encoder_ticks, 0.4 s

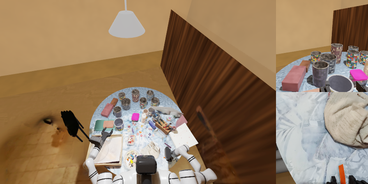R joints 3 89 -111 -99 -125 -78 119, 215 -266 14, 2 20 -98, 99 -14 -1, 33. L joints 9 -121 56 104 103 62 -120, 426 313 245, 92 -29 -28, -30 -95 2, 62. Camera -46 60 1306, 67 -3 -74, -3 -100 1
2086,3059,787,916,625,1159,3403,33,2151,668,2681,3227,3222,2751,688,62

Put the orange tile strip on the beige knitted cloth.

2081,3064,783,921,618,1170,3399,0,2151,668,2681,3227,3222,2751,688,62
